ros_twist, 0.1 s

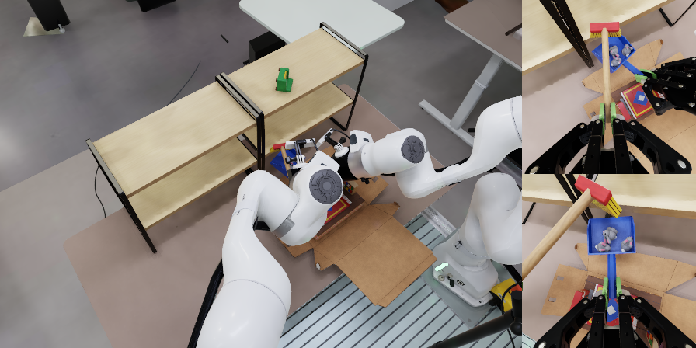R 431 -126 141, 60 29 -75, 31 -94 -11, 15. L 402 -14 210, 46 -22 -86, -43 -90 0, 12. Camera 9 392 1150, 44 -32 -84, -60 -80 0

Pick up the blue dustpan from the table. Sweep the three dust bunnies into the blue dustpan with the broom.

right_twist: {linear: {x: -0.100, y: -0.079, z: 0.053}, angular: {x: -0.21, y: 0.05, z: 0.10}}
right_gripper: {position: 0.000}
left_twist: {linear: {x: -0.067, y: 0.134, z: -0.037}, angular: {x: -0.01, y: -0.10, z: 0.32}}
left_gripper: {position: 0.000}
